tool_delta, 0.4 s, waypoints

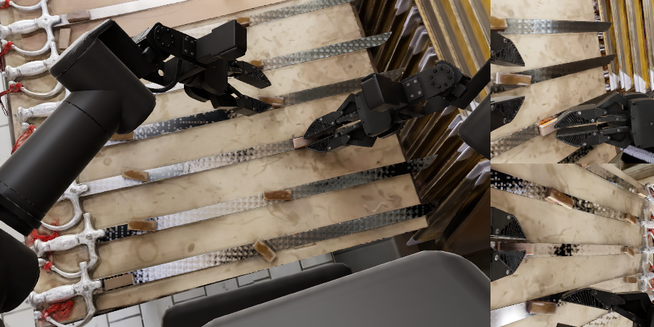R 122 778 246, -72 68 -16, -23 -1 97, 15. L 32 758 320, 72 70 0, 1 0 -100, 39. Camera 802, 0 97 25, 100 0 0

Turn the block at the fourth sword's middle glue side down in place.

R499500501500500500525 L490499520503500497501
